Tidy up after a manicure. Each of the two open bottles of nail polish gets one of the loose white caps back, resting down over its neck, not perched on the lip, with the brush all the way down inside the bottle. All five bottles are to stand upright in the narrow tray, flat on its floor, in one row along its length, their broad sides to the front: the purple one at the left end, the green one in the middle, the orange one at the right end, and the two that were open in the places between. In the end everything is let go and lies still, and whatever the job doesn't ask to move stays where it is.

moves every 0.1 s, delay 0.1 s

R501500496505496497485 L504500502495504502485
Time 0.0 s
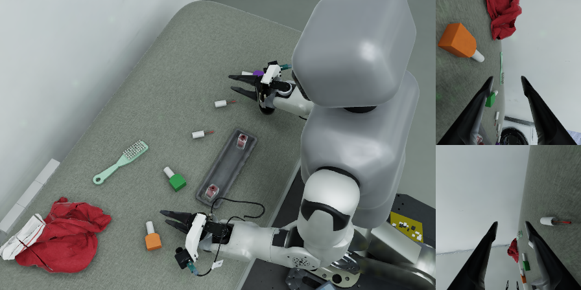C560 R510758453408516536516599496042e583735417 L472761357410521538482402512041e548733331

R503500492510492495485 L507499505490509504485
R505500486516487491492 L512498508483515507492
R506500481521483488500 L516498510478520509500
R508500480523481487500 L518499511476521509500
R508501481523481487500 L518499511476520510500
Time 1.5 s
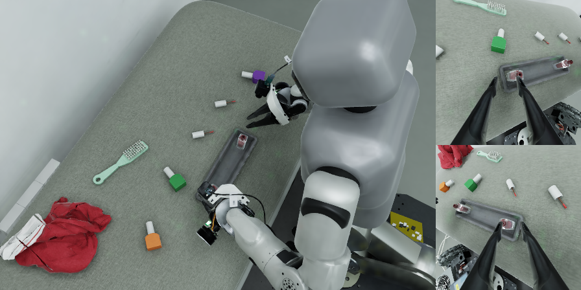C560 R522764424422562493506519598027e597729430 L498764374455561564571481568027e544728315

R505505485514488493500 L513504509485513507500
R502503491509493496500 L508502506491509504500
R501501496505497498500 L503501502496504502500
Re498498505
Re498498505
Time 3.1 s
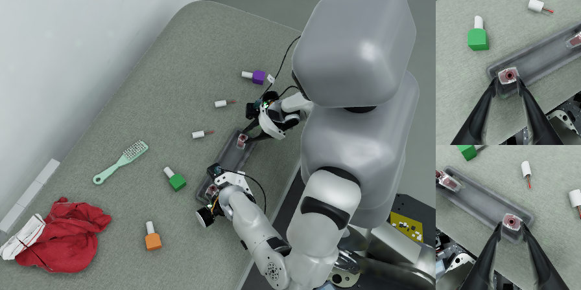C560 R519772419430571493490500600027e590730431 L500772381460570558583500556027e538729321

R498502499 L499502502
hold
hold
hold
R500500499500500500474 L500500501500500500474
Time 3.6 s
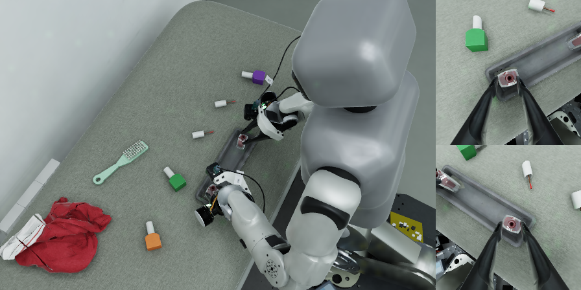C560 R518773418430571492489500599027e589731431 L499773382460570559583500556027e538730322

R500500500500500500474 L500500501500500500474
R500500500500500500489 L500500500500500500488
R500500500500500500490 L500500500500500500490
R500500500500500500490 L500500500500500500490
R500500500500500500490 L501500500500500500490
R500498500 L501498500
R501496500 L501496500
R497495493500504500490 L504495506500496500490
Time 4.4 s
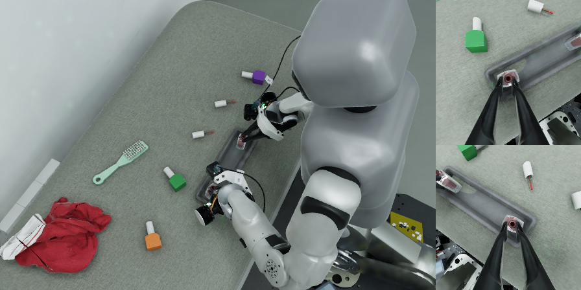C560 R518772418430571492489500599011e588731430 L499772382460570559583500556011e538730322

R493496486499507500490 L507495513500492499490
R490497479498508500490 L512497520502491499490
R488499479498510500490 L512498522502489499490
R491503486499506500490 L509503515501493499490
R496505493500502500490 L504505508501497500490
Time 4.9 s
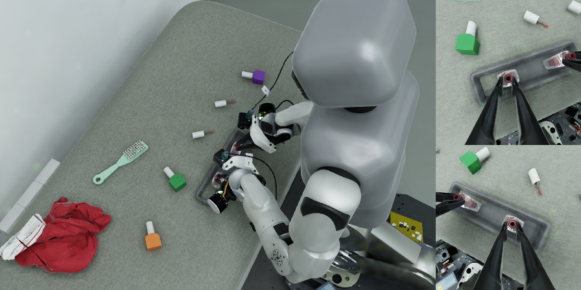C560 R514771410429571501503502600011e585733424 L503771390452570553573499568011e541732328

R498505498 L501504503
R499504500 L500502501
hold
hold
hold
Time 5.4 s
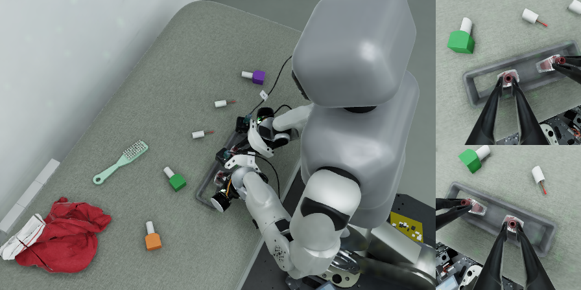C560 R513773409429571502504501600011e584734422 L504773391451570552572498570011e542733331

hold
R500500500500500500516 L500500500500500500516
R500500500500500500516 L500500500500500500516
R500500500500500500512 L500500500500500500512
hold
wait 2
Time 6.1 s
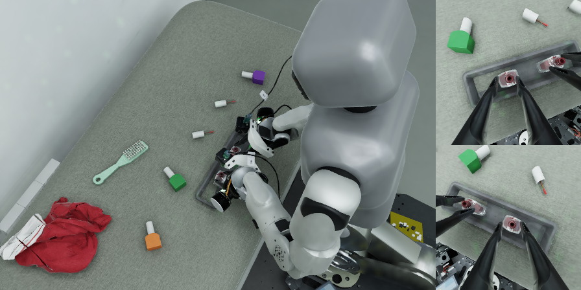C560 R513773409429571502504501600027e583734422 L504773391451570552572498570026e543732329

hold
R500491500 L506489493
R500483500 L513479486501500499500
R492484508502498500500 L511471486514506493500
R484488516504495499500 L505464490526510488500
R478500523506493499500 L500462490529510488500
R475511526507492498500 L500462491529511487500
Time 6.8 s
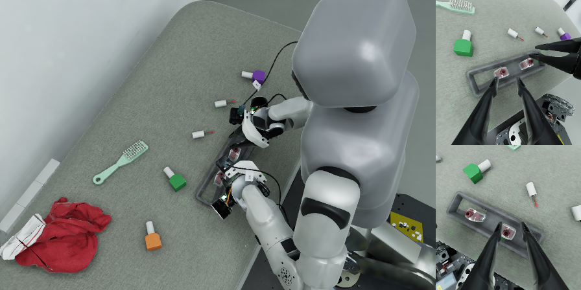C560 R509767413430571500498498600027e580732426 L508758387466557574577471558026e544730318

R474513526506493498500 L500464491528510488500
R474512523506493499500 L500465492527509489500
R482509517505495499500 L500476493519507491500
R489505510503497499500 L499486495511504495500
R495502504 L499494498505502498500
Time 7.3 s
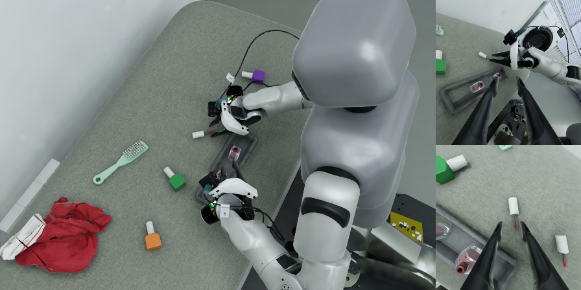C560 R496773424432573499486488598027e567729428 L509740383489519598574436521026e543726310

hold
hold
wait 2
R498503500
R496505500
R493508500
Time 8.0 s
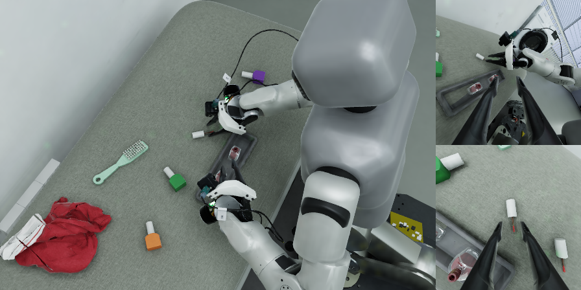C560 R495774425432574499485488598027e563727427 L509740383490518598574436520026e542726310

R490510500
R490510500
R490509500
R493506500
R495503500
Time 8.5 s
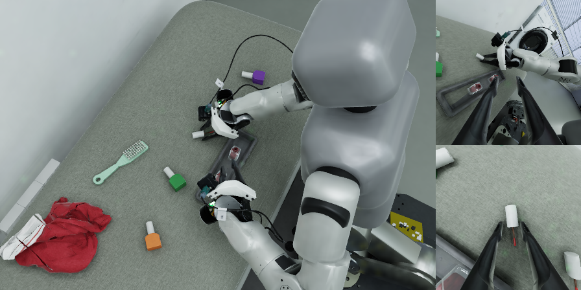C560 R491779424432573499485488598027e555724423 L509740383490518598574436520026e542726310

R498502500
hold
hold
hold
R500500500500500500474
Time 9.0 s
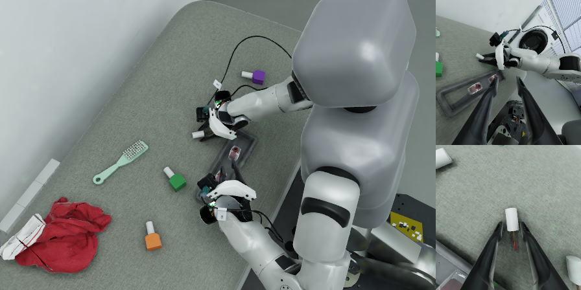C560 R490780424432574499485488598027e553723421 L509740383490518598574436520026e542726310

R500500500499500500474
R500500500499500500484
R500500501500500500485
R500500500500500500485
R502488500 L500501507
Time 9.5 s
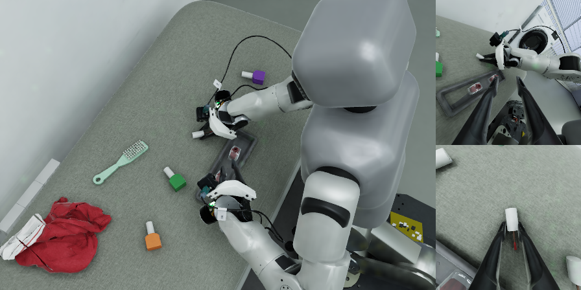C560 R490780425432574499485488598017e554723422 L509740383490518598574436520026e542726311

R503476500 L499503515
R511466498497499507490 L499505526
R515461493494497515490 L498506534
R520470490491495520490 L498506537
R520477488489494524490 L498506537
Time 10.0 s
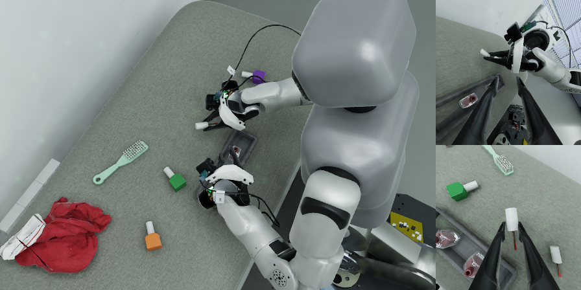C560 R494764422422561491483492598017e568729430 L507742395490518598574436520026e539729320

R520481487489495525490 L498505533
R520480487489495525490 L499504529
R520481488490494523490 L499503520
R519482489490494523490 L499502513
R514487492493496516490 L500502511
